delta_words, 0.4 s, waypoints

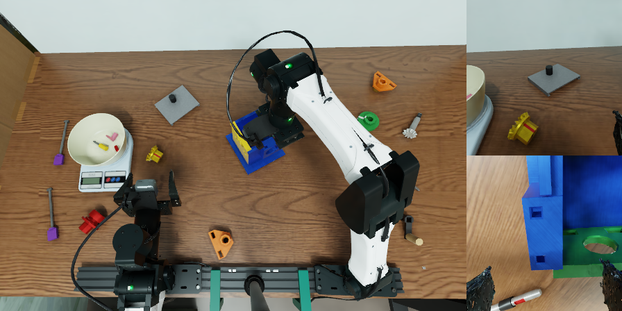R 87 643 290, 1 100 -1, -47 2 88, 70. L -230 630 173, -8 15 99, 99 9 6, 92. Camera 799, -4 94 34, 100 4 0

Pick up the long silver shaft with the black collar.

R down 55 near 4 tipaway 1 tipright 1 close 1 L right 0
